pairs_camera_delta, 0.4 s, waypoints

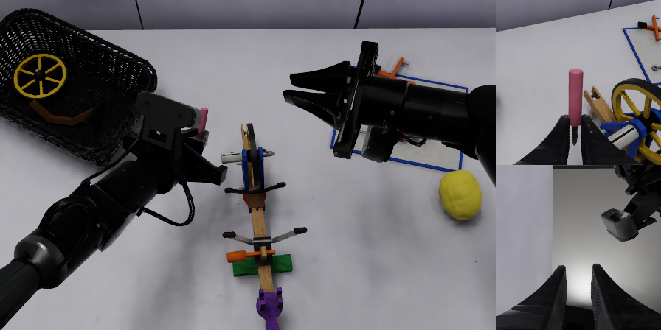R 60 -89 718, -93 -19 30, -29 90 -33, 17. L -71 -38 857, 36 -39 85, 91 34 -23, 8. Camera 931, 0 -40 -92

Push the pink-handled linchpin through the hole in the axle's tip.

R: position x=+0 y=+0 z=+0 grip=-1 | L: position x=+45 y=-39 z=-47 rotation rx=+20.7 ry=+11.2 rz=+8.7 grip=-8
